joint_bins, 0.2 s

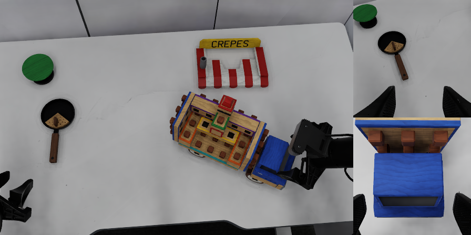R joints -20 78 -46 35 61 -98, 259 -278 158, 25 45 -86, 88 -48 0, 86. L joints 38 46 -28 -51 58 82, 224 296 207, 70 -27 -66, -37 -93 0, 46. Camera 24 -13 940, 40 -2 -92, -6 -100 0

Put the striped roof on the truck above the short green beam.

128 128 128 128 128 128 224 128 128 128 128 128 128 119
